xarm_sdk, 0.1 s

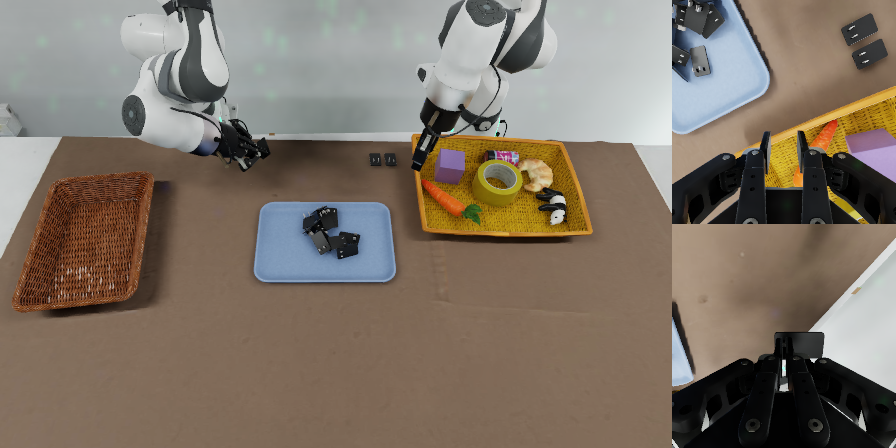R 256 -197 88, -43 55 -72, -90 -34 28, 6. L 348 170 153, 5 -15 -99, -89 45 -11, 28. Camera 1033 -45 868, -58 3 -81, 2 100 2
right.set_servo_cartesian([255.9, -197.1, 87.7, 158.9, 39.6, -83.0])
right.set_gripper_position(54)
left.set_servo_cartesian([347.8, 170.2, 153.1, -173.6, -6.1, -117.6])
left.set_gripper_position(269)

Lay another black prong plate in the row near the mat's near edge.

right.set_servo_cartesian([257.7, -191.2, 97.4, 159.3, 41.1, -83.2])
right.set_gripper_position(0)
left.set_servo_cartesian([347.9, 162.7, 154.0, -174.6, -8.4, -117.4])
left.set_gripper_position(261)
